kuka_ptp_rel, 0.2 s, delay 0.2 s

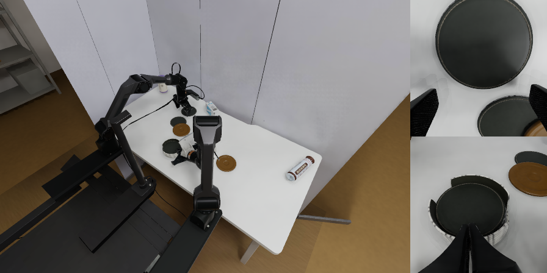R joints 35 118 -25 -41 -61 -4, 184 11 48, 13 86 -49, 99 -15 0, 0. L joints -11 135 -110 2 67 1, 466 217 33, -1 1 -100, -23 -97 -1, 99. Camera -265 -489 890, 54 39 -74, 59 -81 0

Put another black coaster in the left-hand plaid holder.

L: PTP_REL {A1 0.03, A2 0.47, A3 -0.55, A4 0.00, A5 0.06, A6 0.03}
L: GRIP(99.8)
